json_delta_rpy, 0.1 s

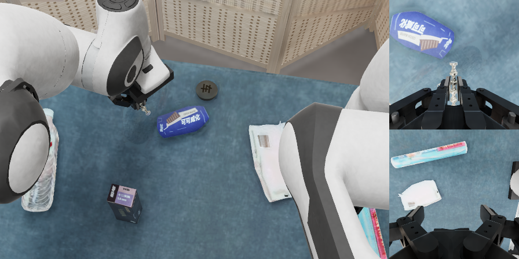R 329 -242 319, 0 0 -100, -100 -1 0, 85. L 559 143 76, -1 0 -100, -76 65 1, 11. Camera 20 -55 1023, 45 6 -89, 13 -99 0

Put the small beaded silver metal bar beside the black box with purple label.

{"left": {"position": {"x": -6.1, "y": -6.7, "z": 0.1}, "rotation": {"roll": 0.0, "pitch": -0.1, "yaw": 1.0}, "grip": 0.01}}
